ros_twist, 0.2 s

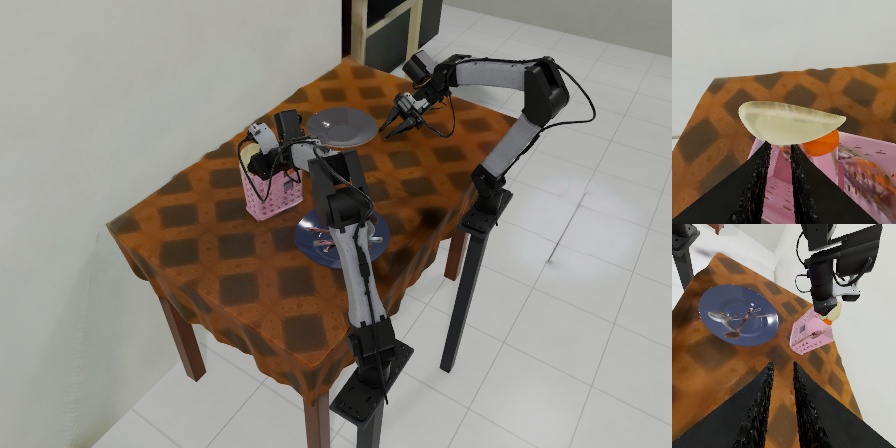R 276 -204 220, 38 80 -46, 85 -10 52, 23. L 528 32 154, 82 -2 -57, -8 -99 -8, 23. Camera -258 837 983, 40 -61 -68, -84 -55 0

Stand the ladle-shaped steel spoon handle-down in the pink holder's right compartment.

right_twist: {linear: {x: 0.000, y: 0.000, z: 0.000}, angular: {x: 0.00, y: 0.00, z: 0.00}}
right_gripper: {position: 0.024}
left_twist: {linear: {x: -0.011, y: 0.005, z: 0.015}, angular: {x: 0.00, y: 0.05, z: 0.00}}
left_gripper: {position: 0.024}
